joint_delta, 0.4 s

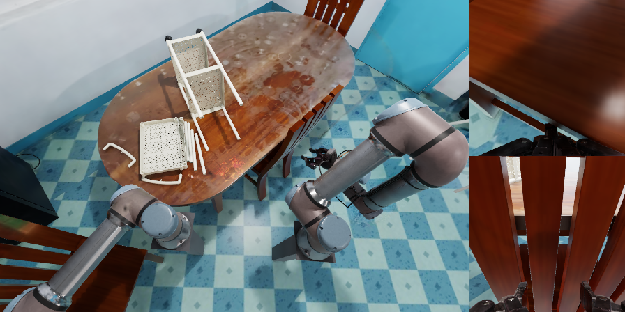R joints 35 -54 146 -163 -32 69, 455 -326 -40, 59 63 -50, 73 -68 -1, 64. L joints 62 -177 -58 -57 71 -37, -469 796 -400, 47 12 -88, 25 -97 0, 0. Camera -146 44 1021, 46 2 -89, 7 -100 2

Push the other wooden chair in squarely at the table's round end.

R500500500500500500499 L516522433528501522501
